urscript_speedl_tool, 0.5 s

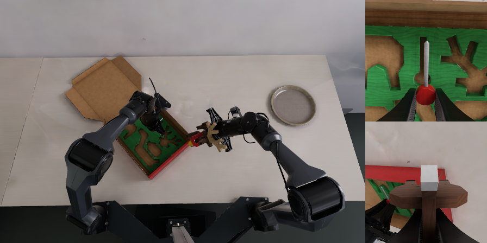R 93 818 282, -53 83 15, 43 42 -80, 10. L -124 895 338, 1 100 0, 69 -1 -73, 19. Camera 956, 0 93 37, 100 0 0

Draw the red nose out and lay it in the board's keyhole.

speedl(in_tool([-0.092, 0.098, 0.025, -0.28, -0.19, 0.63]), a=5) # right
rq_move(255) # right
speedl(in_tool([0.001, 0.000, 0.021, 0.00, 0.00, 0.00]), a=5) # left
rq_move(255) # left
